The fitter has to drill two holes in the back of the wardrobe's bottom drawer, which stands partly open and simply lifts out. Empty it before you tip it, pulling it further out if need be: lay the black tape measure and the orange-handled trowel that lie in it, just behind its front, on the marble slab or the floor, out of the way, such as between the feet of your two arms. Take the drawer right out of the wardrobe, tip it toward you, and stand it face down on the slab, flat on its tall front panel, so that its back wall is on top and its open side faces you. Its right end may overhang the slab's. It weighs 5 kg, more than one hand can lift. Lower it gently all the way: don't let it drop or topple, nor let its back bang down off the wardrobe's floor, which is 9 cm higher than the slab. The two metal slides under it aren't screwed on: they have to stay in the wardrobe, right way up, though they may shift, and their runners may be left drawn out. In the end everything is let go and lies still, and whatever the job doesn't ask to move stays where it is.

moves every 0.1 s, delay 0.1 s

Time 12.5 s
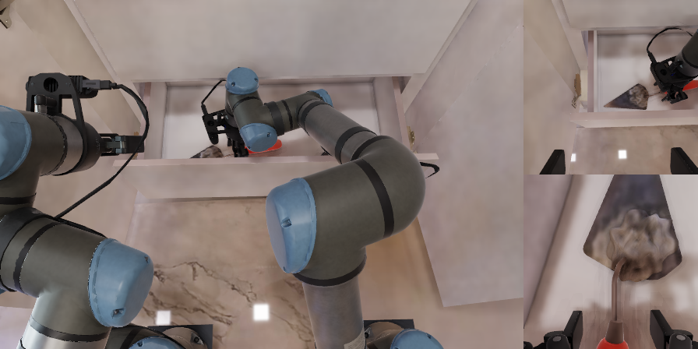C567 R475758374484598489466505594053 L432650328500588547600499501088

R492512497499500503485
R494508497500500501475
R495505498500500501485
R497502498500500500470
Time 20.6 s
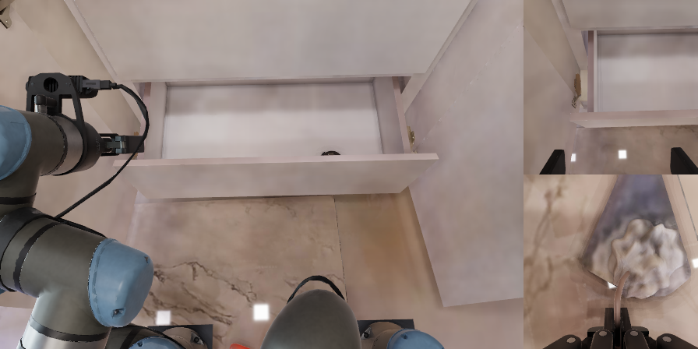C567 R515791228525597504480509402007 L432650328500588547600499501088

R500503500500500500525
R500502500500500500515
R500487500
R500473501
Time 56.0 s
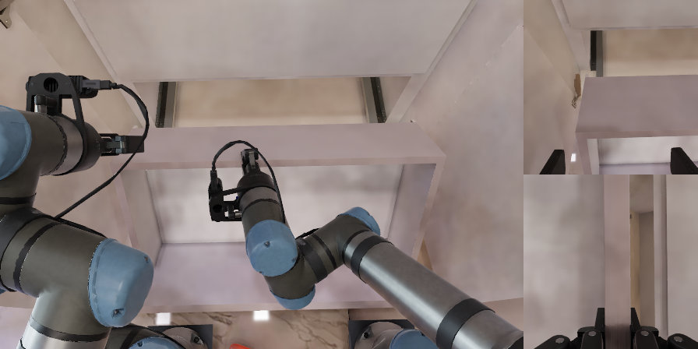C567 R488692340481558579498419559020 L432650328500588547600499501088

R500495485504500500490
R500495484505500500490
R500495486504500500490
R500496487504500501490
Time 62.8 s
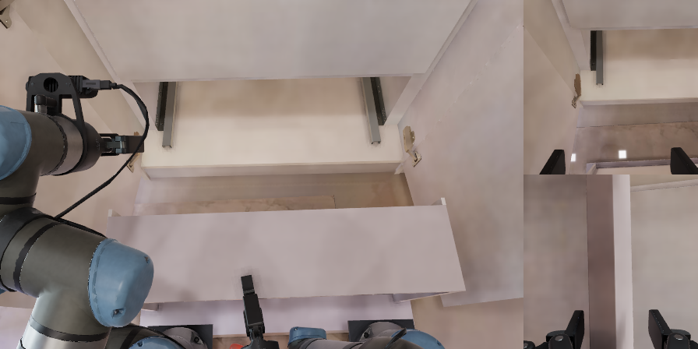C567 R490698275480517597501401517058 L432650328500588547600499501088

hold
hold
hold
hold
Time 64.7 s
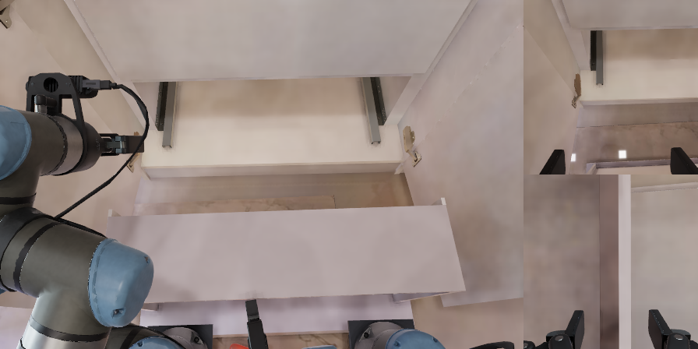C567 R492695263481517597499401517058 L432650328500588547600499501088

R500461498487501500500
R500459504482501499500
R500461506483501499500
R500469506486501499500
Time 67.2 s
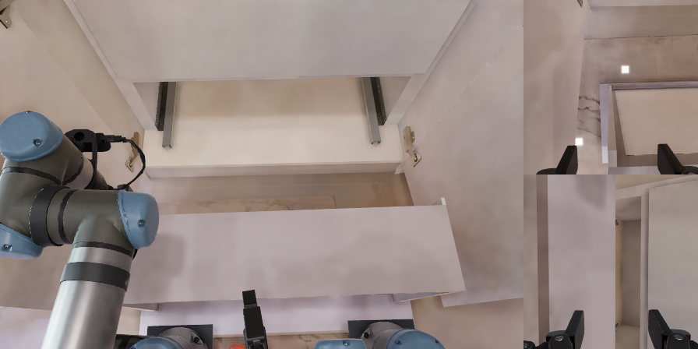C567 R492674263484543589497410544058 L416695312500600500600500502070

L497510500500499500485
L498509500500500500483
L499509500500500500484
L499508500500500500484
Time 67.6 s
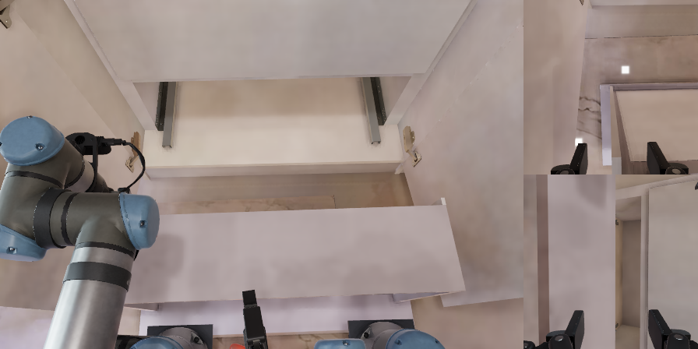C567 R492674263484543589497410544058 L416698312500600500600500502047

L500507500
L500506500500500500488
L500506499500500500488
L500506500500500500489
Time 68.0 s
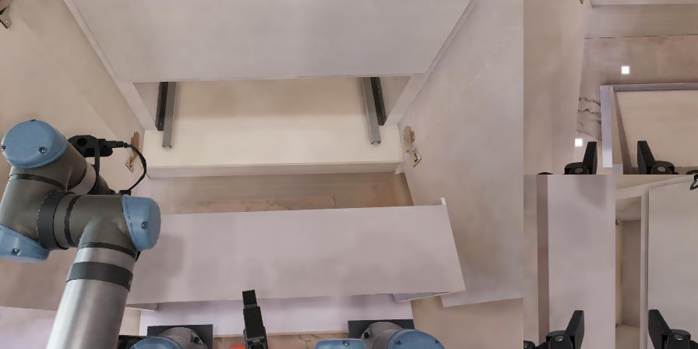C567 R492674263484543589497410544058 L415700312500600500600500502032

L500506500
L500505500
L500504499
L500503499
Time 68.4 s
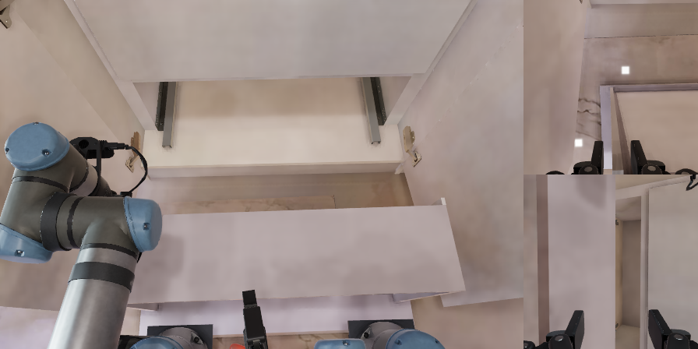C567 R492674263484543589497410544058 L415702312500600500600500502027

L500503500500500500491
L500503500500500500491
L500503500500500500491
L500502500499500500492
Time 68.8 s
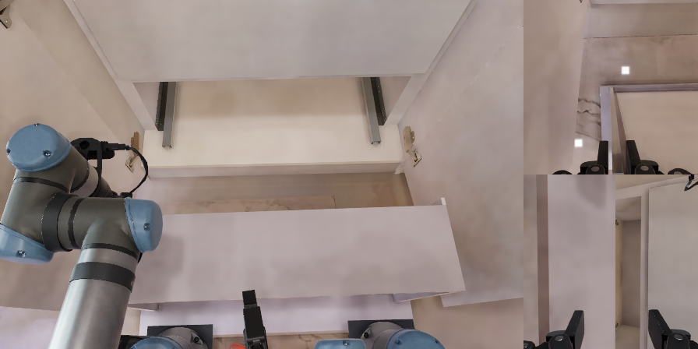C567 R492674263484543589497410544058 L415702312500600501600500502018

L500502500499500500493
L500501500500500500488
L500500500500500500495
L500500500500500500495
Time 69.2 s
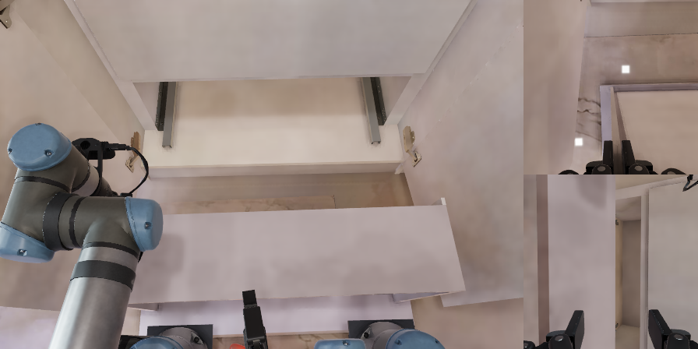C567 R492674263484543589497410544058 L415703312500600500600500502010

hold
hold
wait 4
L501500500500500500490
hold
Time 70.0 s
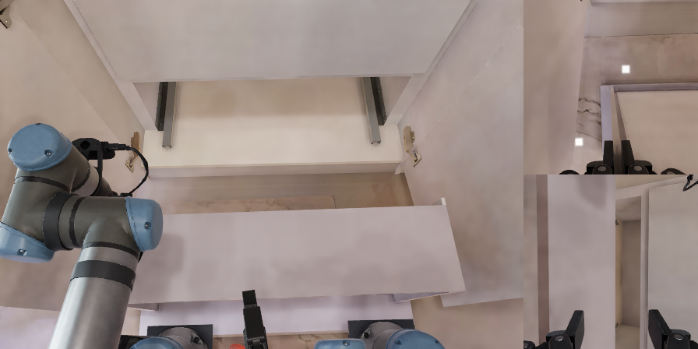C567 R492674263484543589497410544058 L415703312500600500600500502010

L500500501
L500500502
L500500503
L500500504
L500500504
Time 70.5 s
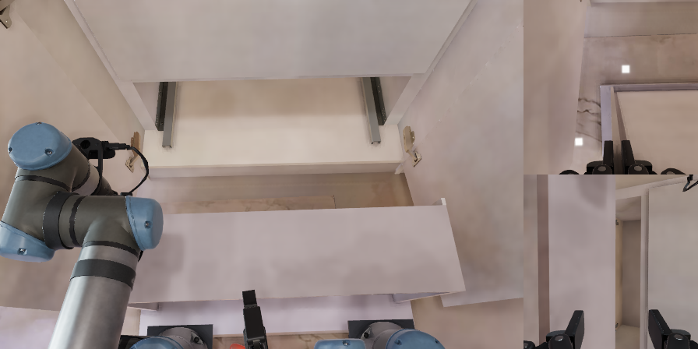C567 R492674263484543589497410544058 L415703312500600500600500502010

L500500503
L500500500
L500500500
L500500492
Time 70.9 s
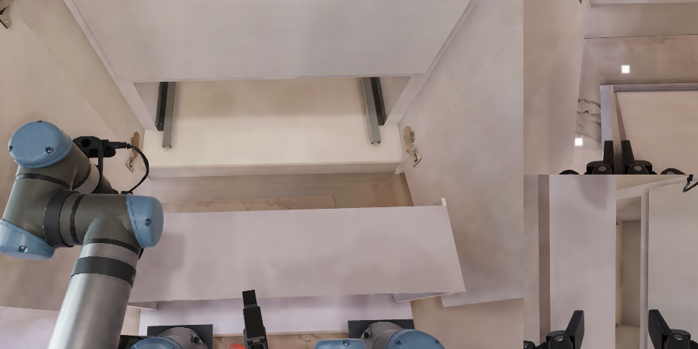C567 R492674263484543589497410544058 L415703313500600500600500502010

L500500493
L500500496
hold
hold
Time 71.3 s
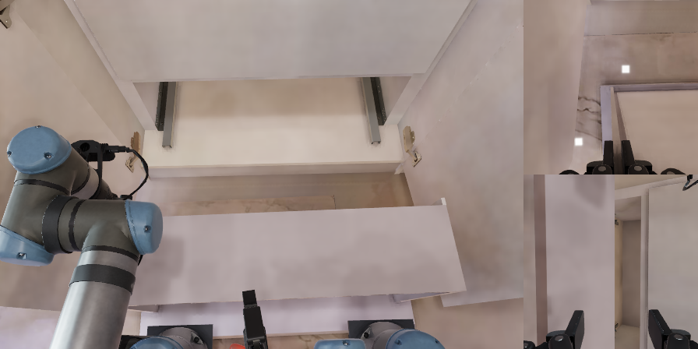C567 R492674263484543589497410544058 L415703311500600500600500502010

L500500501
hold
L500500502
L500500503
L500500504
L500500504
L500500500
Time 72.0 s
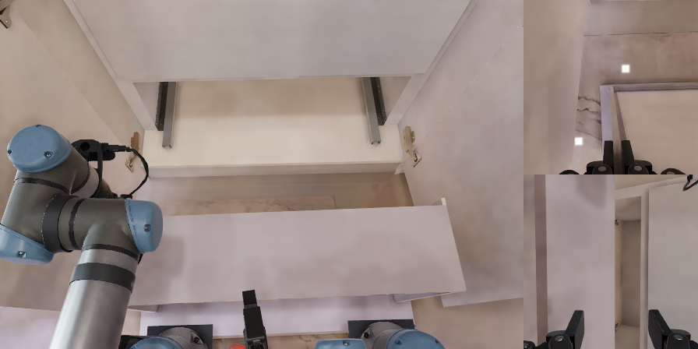C567 R492674263484543589497410544058 L416703311500600500600500502010

hold
L500500493
L500500497
L500500498
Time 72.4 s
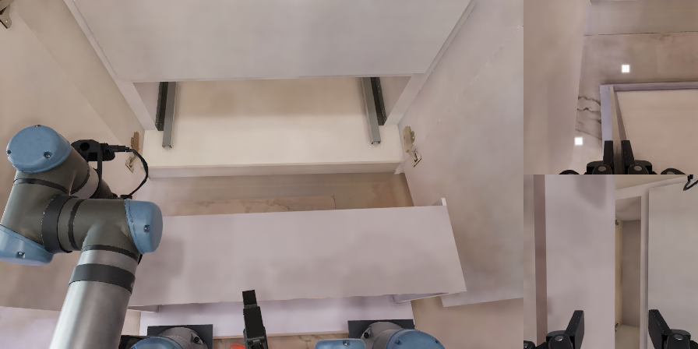C567 R492674263484543589497410544058 L415703310500600500600500502010

L498501504
L495501508
L495500508
L496499505
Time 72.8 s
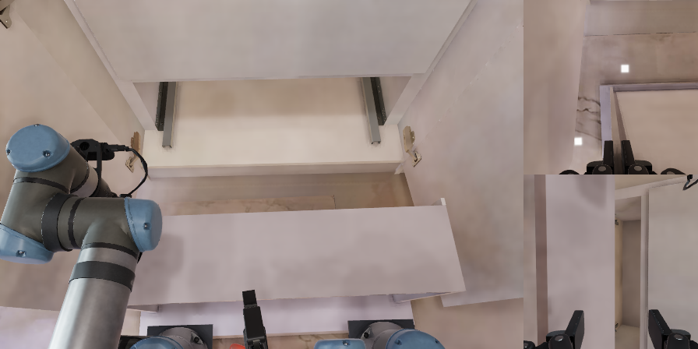C567 R492674263484543589497410544058 L415703311500600500600500502010

L497499505
L495499508
L497495504
L497495505
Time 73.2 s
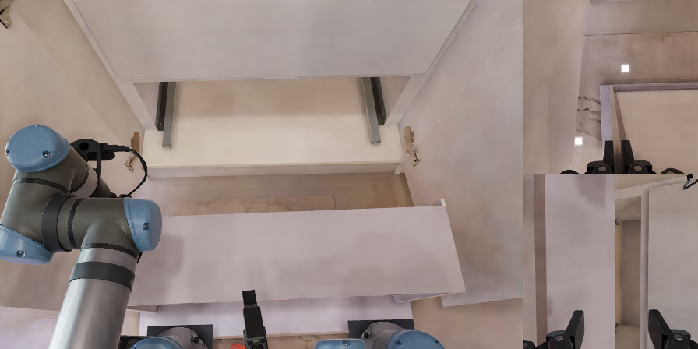C567 R492674263484543589497410544058 L415703312500600499600500502010

L499495500
L499497503
L499497503
L499498503
L499497502
L499498502
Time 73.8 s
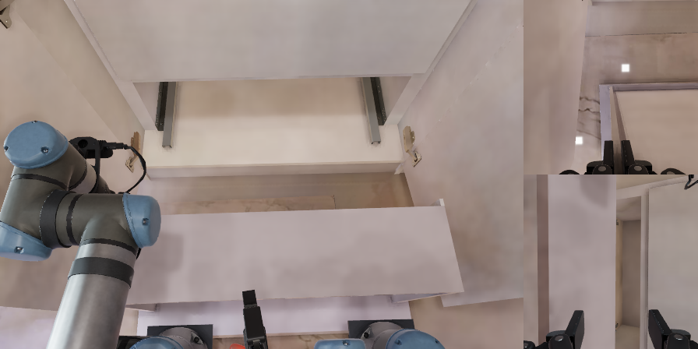C567 R492674263484543589497410544058 L415702312500600499600500502010

L499498501
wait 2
L500498501
L500498501
L500498501
L501498502
L501498503
L500499503
L500500503
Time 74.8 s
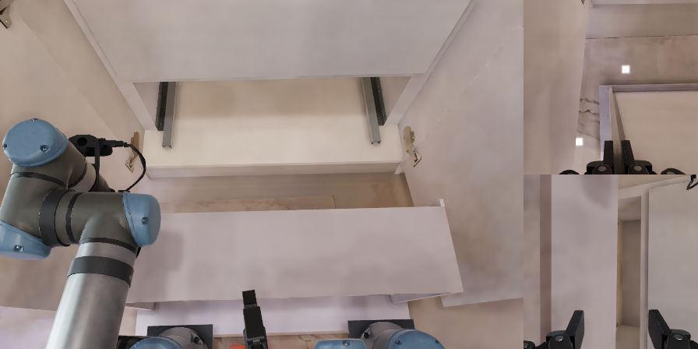C567 R492674263484543589497410544058 L415701313500600500600500502010

L500500503
L500500503
L500500503
L500500503
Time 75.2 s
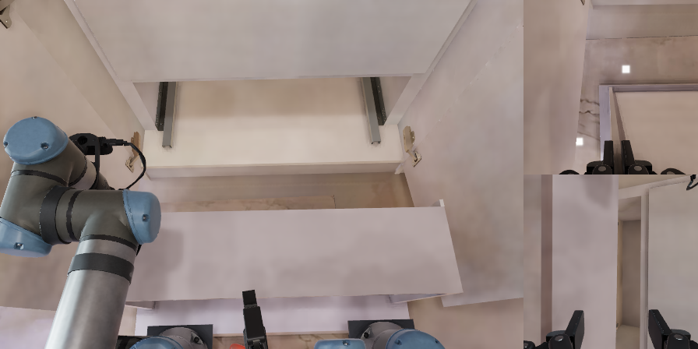C567 R492674263484543589497410544058 L414701313500600500600500502010

L500499502
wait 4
L500500500
L500501500
L499502499
L499503498
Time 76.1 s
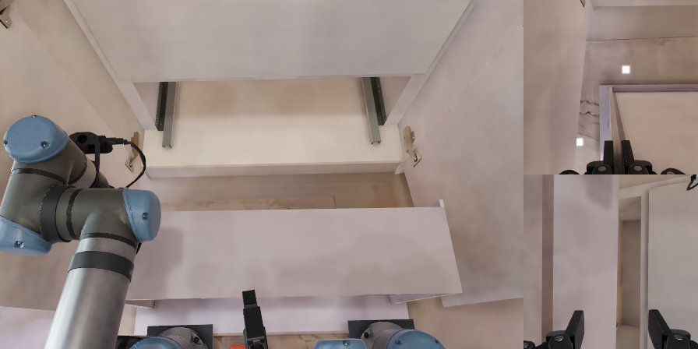C567 R492674263484543589497410544058 L414701314500600500600500502010

L498504498
L499503498
L499503498
L499503498
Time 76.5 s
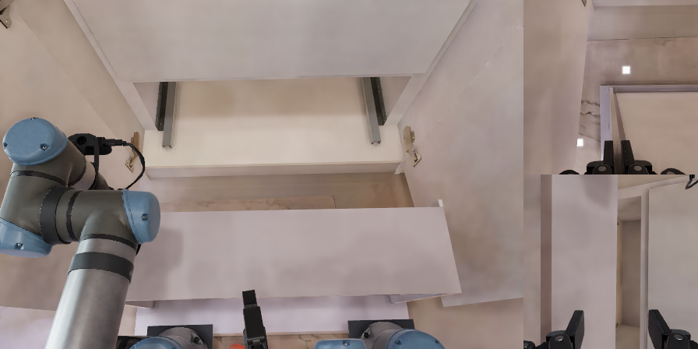C567 R492674263484543589497410544058 L414702314500600500600500502010

L499503499
L500502499
L500502499499500500514
hold
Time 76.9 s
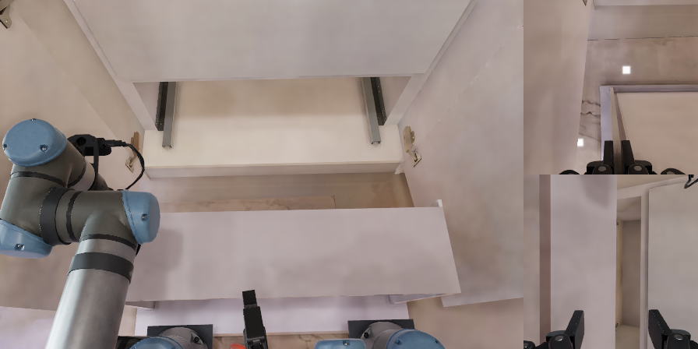C567 R492674263484543589497410544058 L413702314500600500600500502010

L500501500499500500515
L501501500500500500506
L501497502500500500509
L500493504500500500508
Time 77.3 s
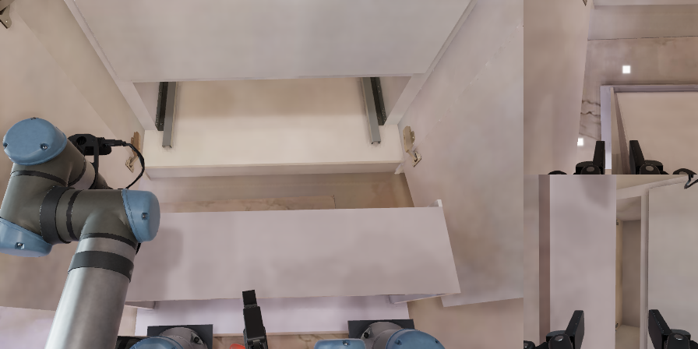C567 R492674263484543589497410544058 L413702314500600500600500502024

L501480505499500500512
L501470505499500500505
L507456506
L512450507
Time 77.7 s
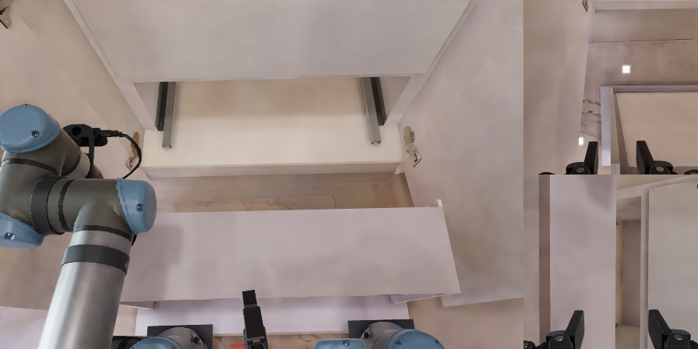C567 R492674263484543589497410544058 L414694316500600499600500502036

L516452507
L515461505
L509479503
L504492501
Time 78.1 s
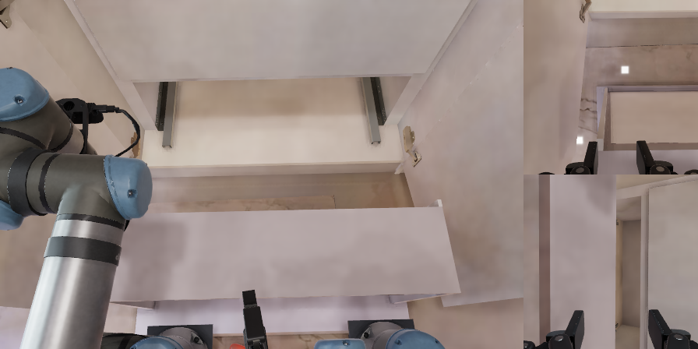C567 R492674263484543589497410544058 L419678318500600500600500502036

hold
hold
hold
hold
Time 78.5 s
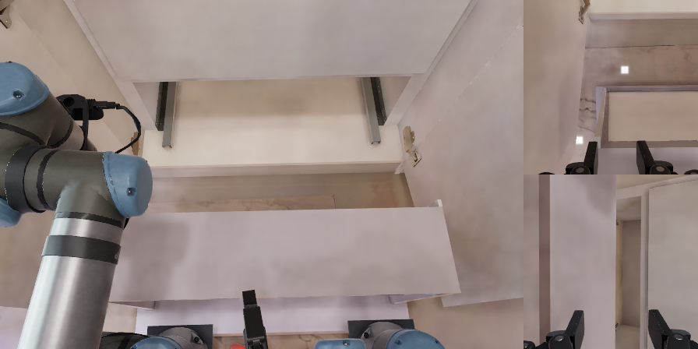C567 R492674263484543589497410544058 L419677318500600500600500502036

hold
hold
hold
hold
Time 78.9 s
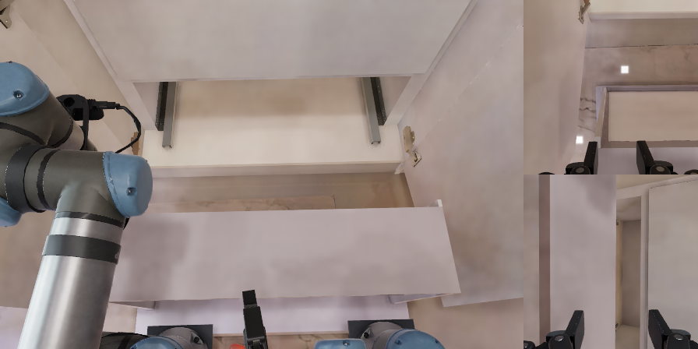C567 R492674263484543589497410544058 L419677318500600499600500502036

hold
hold
hold
hold
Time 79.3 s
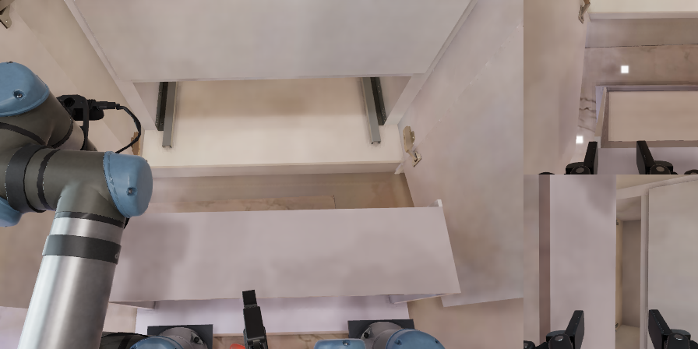C567 R492674263484543589497410544058 L419677318500600499600500502036

done
